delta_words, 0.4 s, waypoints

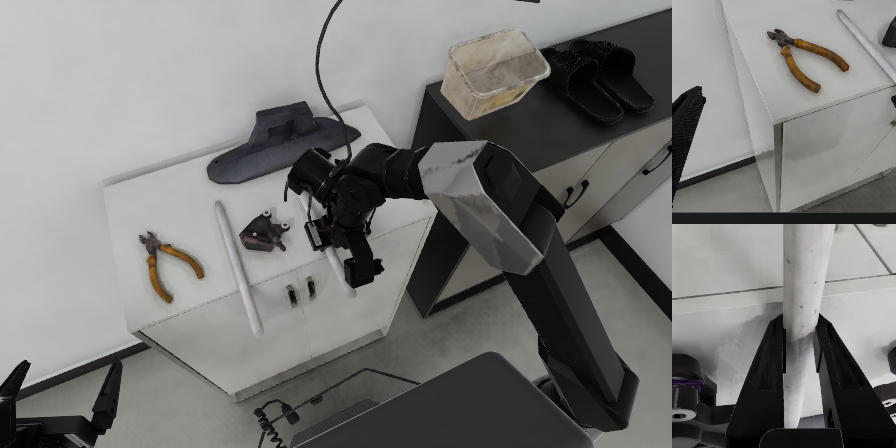R -15 649 344, -24 97 10, -90 -18 -40, 18. L -320 509 103, -5 26 97, 100 0 5, 106. Camera 670, 0 86 51, 100 0 0

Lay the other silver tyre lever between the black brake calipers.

R right 1 down 6 near 1 tipright 1 close 18 L right 0 open 1
